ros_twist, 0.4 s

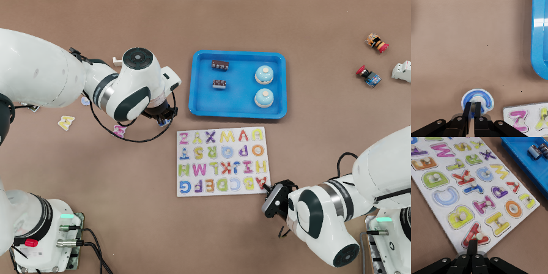R 107 -140 22, 59 35 -73, 77 -53 37, 0. L 325 203 53, -1 -1 -100, -8 -100 1, 9. Camera -110 23 1043, 35 3 -93, 1 -100 -3

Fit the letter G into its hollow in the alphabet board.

right_twist: {linear: {x: 0.000, y: 0.000, z: 0.000}, angular: {x: 0.00, y: 0.00, z: 0.00}}
right_gripper: {position: 0.000}
left_twist: {linear: {x: -0.078, y: -0.049, z: 0.010}, angular: {x: 0.00, y: 0.00, z: -0.71}}
left_gripper: {position: 0.000}
